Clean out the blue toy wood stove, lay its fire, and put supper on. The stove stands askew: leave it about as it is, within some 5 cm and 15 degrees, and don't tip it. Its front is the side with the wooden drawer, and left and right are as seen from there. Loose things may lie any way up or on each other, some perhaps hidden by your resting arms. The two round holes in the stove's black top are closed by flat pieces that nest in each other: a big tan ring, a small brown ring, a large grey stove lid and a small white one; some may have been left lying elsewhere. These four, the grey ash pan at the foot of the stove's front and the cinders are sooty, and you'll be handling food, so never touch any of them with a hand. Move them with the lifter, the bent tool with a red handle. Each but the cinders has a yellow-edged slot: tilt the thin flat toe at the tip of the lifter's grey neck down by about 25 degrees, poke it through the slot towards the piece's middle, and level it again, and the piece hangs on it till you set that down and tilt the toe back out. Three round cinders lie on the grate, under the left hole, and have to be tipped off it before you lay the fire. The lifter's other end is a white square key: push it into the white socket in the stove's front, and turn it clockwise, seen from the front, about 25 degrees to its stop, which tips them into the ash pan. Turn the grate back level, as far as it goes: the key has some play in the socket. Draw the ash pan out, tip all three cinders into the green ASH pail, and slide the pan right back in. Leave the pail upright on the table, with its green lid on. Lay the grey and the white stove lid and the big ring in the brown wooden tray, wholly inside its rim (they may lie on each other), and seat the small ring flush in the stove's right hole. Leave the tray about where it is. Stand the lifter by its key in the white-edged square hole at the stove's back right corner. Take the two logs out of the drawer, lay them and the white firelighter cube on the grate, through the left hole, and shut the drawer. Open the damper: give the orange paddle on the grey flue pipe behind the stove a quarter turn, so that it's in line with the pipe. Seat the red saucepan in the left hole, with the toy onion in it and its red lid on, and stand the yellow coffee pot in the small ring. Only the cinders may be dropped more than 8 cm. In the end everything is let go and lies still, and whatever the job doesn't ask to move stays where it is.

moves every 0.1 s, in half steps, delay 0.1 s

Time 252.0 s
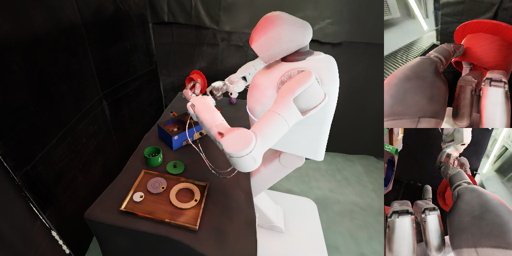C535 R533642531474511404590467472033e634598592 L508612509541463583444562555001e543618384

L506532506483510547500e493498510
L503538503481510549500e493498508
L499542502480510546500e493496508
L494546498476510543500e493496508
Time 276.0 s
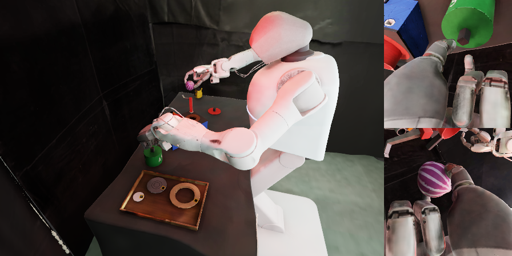C535 R500631545448565444582519446048e618594592 L453670453496597525400496500026e542617384

R497496495
hold
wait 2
R495506490501498498490e490502499
R478522470504494493490e462504493
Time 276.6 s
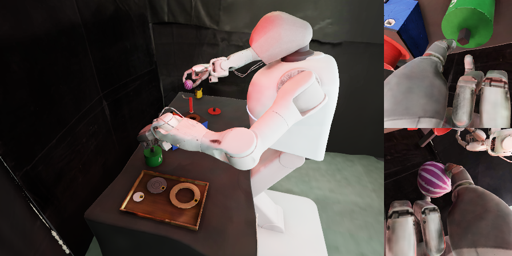C535 R498629542449564443583520448048e614594591 L453670453496597525400496500026e542617384

R458540445507490483490e428508482
R447552419511488478490e403510468
R446556398514486475490e391512454
R449556386516484476490e388512441
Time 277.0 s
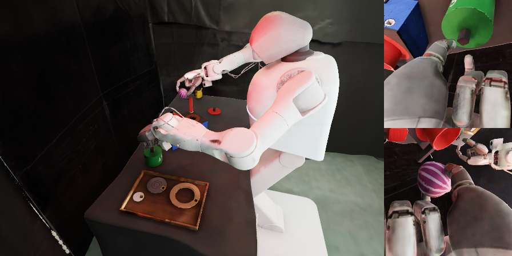C535 R489639529462574445589511455048e599596586 L453670453496597525400496500026e542617384

R457550382517484478490e398510431
R470542393517484480490e414508432
R481530413512488487490e436506441
R491518447507494492490e463502464
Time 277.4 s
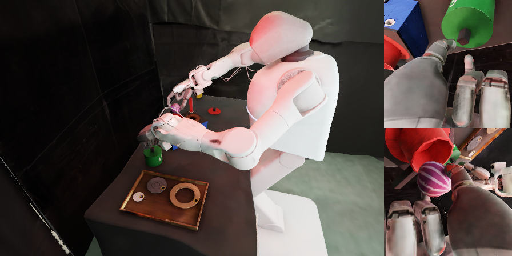C535 R480649506481585451594501466047e580597573 L453670453496597525400496500026e542617384

R498508480e488500486
hold
hold
hold
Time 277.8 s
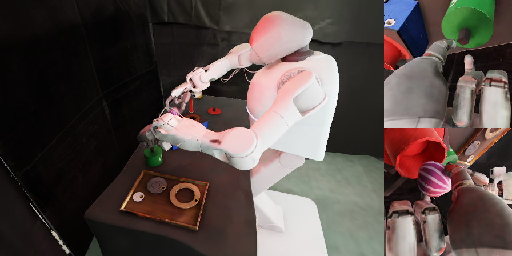C535 R479650501484587453595499468047e576598569 L453670453496597525400496500026e542617384

hold
R500508500
R500514500
R500514500
R500512500
R500510500
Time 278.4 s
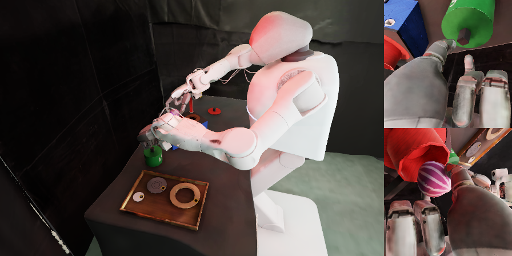C535 R479653501485587453595499467047e575599569 L453670453496597525400496500026e542617384

R500510500
R498510499e497490497
R498506499e496488499
R500502500
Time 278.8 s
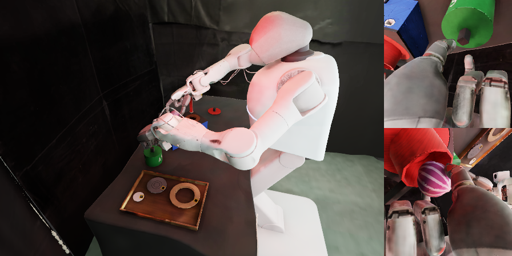C535 R479655501485587453595499468047e575598568 L453670453496597525400496500026e542617384

R500506500
R500508500
R500508500499500502490
R500506500
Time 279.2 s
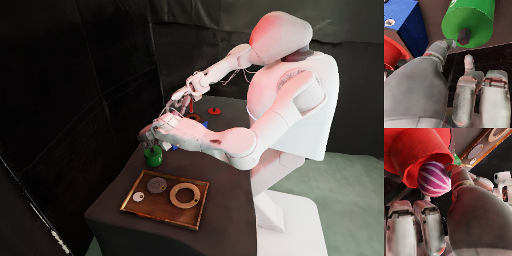C535 R479656502484587453595499467047e575598568 L453670453496597525400496500026e542617384

R500506500e497490497
R498504499e495488496
R498502499
R500506500
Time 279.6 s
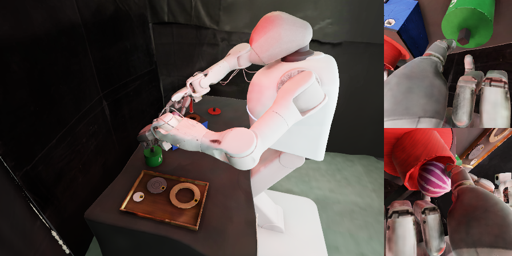C535 R479658502484587453595500467047e574598568 L453670453496597525400496500026e542617384

R500504500
R501504498
R501506498
R500506500
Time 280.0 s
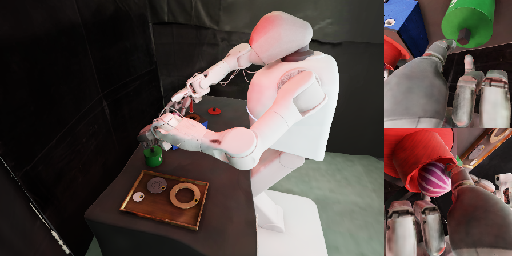C535 R479659502484587453595500467047e574598567 L453670453496597525400496500026e542617384

hold
Re496490499
Re496490499
hold
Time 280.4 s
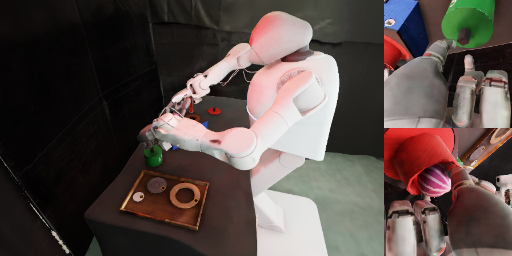C535 R480660502484587453595499467047e574597567 L453670453496597525400496500026e542617384

hold
R498500499499500502514
R498500499500500500512
R500500500500500500509
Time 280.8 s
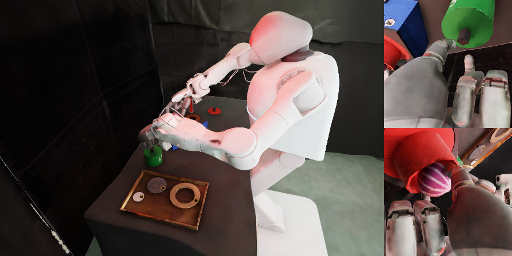C535 R479659502484586452595500467049e574597567 L453670453496597525400496500026e542617384

hold
hold
hold
hold
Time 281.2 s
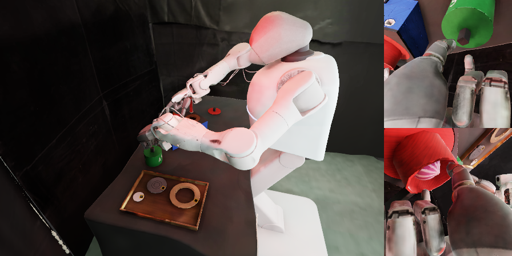C535 R479659501484586452595500467053e574597567 L453670453496597525400496500026e542617384

R501494502
R503486505
R502482507
R503484505
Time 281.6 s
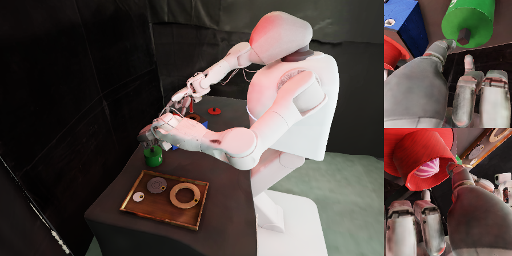C535 R480657502483586452595500468053e574596568 L453670453496597525400496500026e542617384

R502482507500500500491
R502480507500500500491
R502478507e503476505
R501478509e503474505
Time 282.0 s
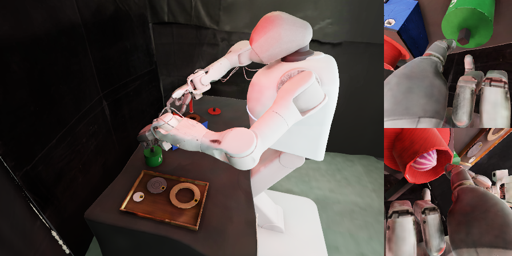C535 R480653503483586452595500468046e575594569 L453670453496597525400496500026e542617384

R501486504
hold
hold
hold
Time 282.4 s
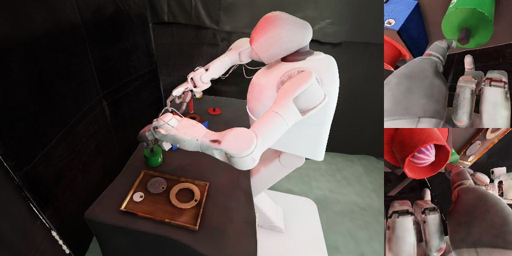C535 R480651504483586452595501468046e576591571 L453670453496597525400496500026e542617384

hold
R499496518e506494506
R500482563501500509500e527482527
R503464614505498518500e554470550
R513452648506498523500e576464561
R533446660503498524500e592464562
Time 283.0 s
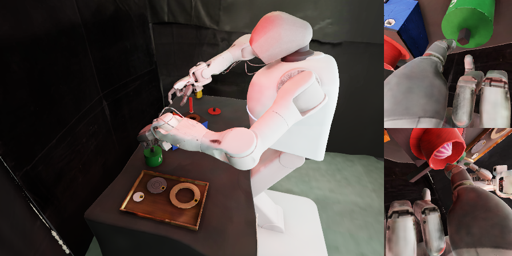C535 R481646522476586454595509469046e584587577 L453670453496597525400496500026e542617384

R549446653502496521500e600470556
R556454630500496519500e595480544
R552466595499496516500e579490530
R534480554499498510500e549496517
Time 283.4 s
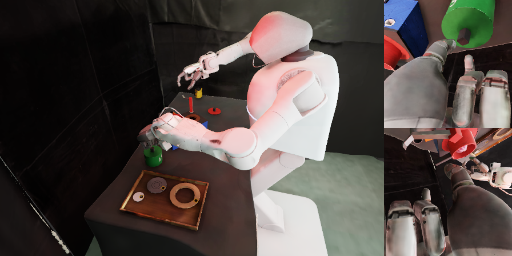C535 R492636551465581454593524472046e603581588 L453670453496597525400496500026e542617384

R511492518e517500505
hold
hold
hold
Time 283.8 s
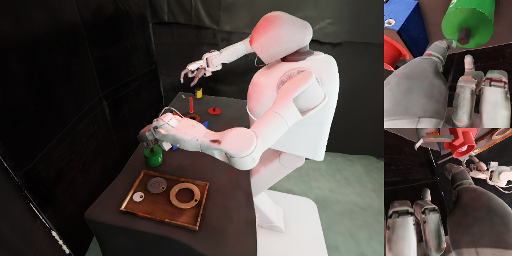C535 R495634556463580453592527473046e610581590 L453670453496597525400496500026e542617384

hold
R520532523499504496500e513508504
R575612571498512485500e546526514
R644688609496522472500e582544519
R698712611494526465500e602546514
R703682581495524469500e596534506
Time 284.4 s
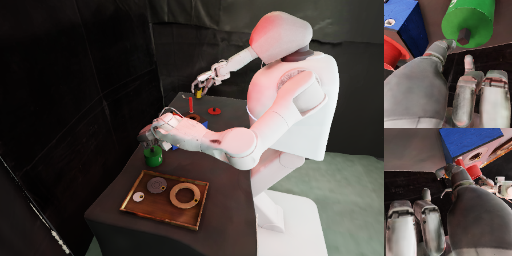C535 R517663572470584455592512462046e620587592 L453670453496597525400496500026e542617384

R644612542496516480500e565520499
R557540513497506491500e525508499
R508506502
hold
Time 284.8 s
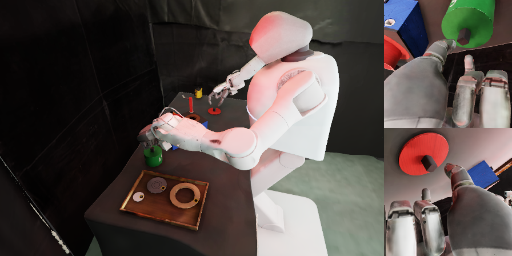C535 R541683581477587456588500453046e632591593 L453670453496597525400496500026e542617384

hold
hold
R499508496
R498518493
R496520493
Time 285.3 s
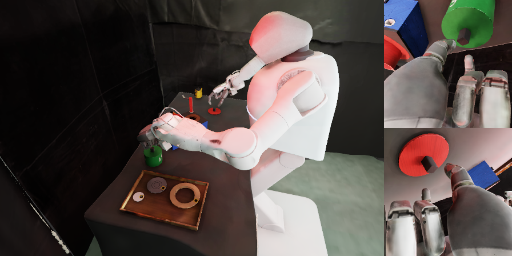C535 R541684580477587456588499453046e631591593 L453670453496597525400496500026e542617384

R496520493
R497520495
R498520493
R498518493
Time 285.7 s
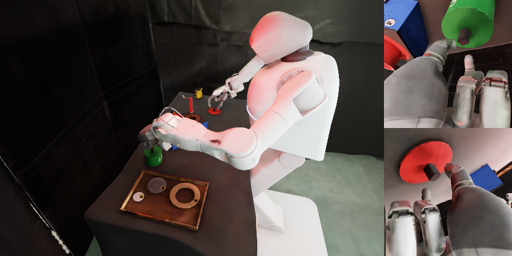C535 R540689579477587456588499453046e627592593 L453670453496597525400496500026e542617384

R497514495
R497514497
R497514497
R499506498502500501460
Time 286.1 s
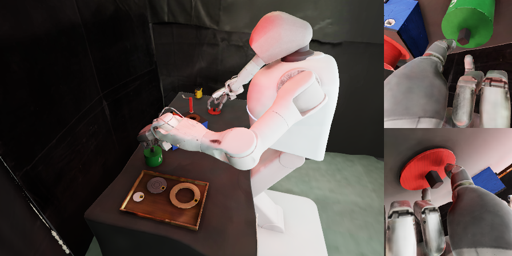C535 R540692578477587456588499453046e623593593 L453670453496597525400496500026e542617384

R500500500502500501460
R500500500500502500486
R500500500500502500489
R499500502499500502489
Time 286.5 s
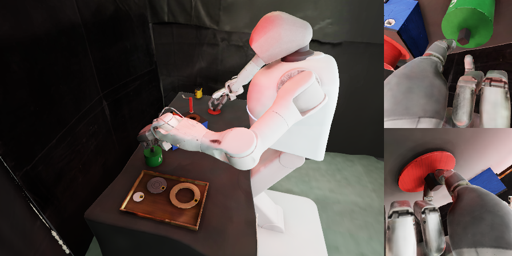C535 R540692577477587456588499453014e623594592 L453670453496597525400496500026e542617384

R499500502499500502489
R500490500
R500480500
R499478502
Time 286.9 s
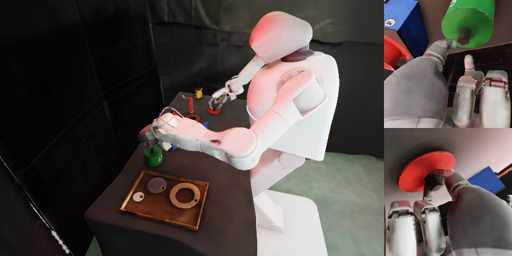C535 R540691577476586456588500453014e624593593 L453670453496597525400496500026e542617384

R499476502
R499476502
R501478502
R502488501
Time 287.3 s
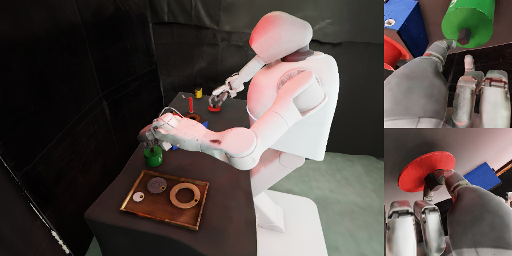C535 R540686577476586456588500453014e628592593 L453670453496597525400496500026e542617384

hold
hold
hold
R465476500503496505490e485496500
R379406486508488521490e452484500
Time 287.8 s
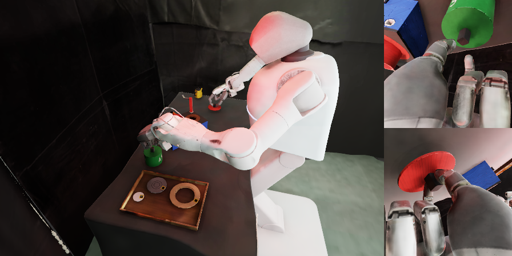C535 R539684577476586456588501453014e627591593 L453670453496597525400496500026e542617384

R301324460512480537490e418468494
R287276431512478543490e406456486
R325280415511480541490e416454481
R396350435507486525490e446466484
